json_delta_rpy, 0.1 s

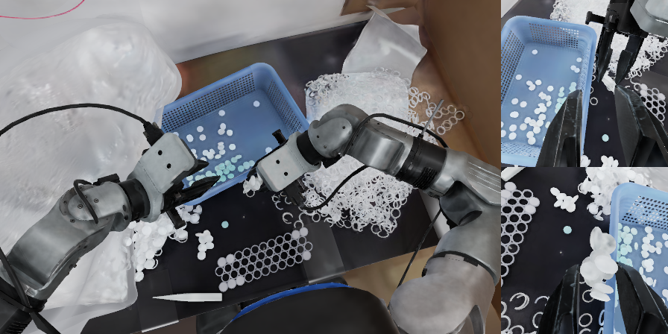R 246 -26 109, -9 72 -68, 92 32 22, 24. L 255 46 198, 24 -79 -57, -94 -34 7, 21. Camera 104 24 705, 27 -7 -96, -26 -97 0

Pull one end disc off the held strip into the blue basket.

{"right": {"position": {"x": 2.2, "y": -0.8, "z": 0.6}, "rotation": {"roll": 2.9, "pitch": 1.1, "yaw": -1.2}, "grip": 0.00}, "left": {"position": {"x": 0.6, "y": -3.0, "z": -2.4}, "grip": 0.24}}
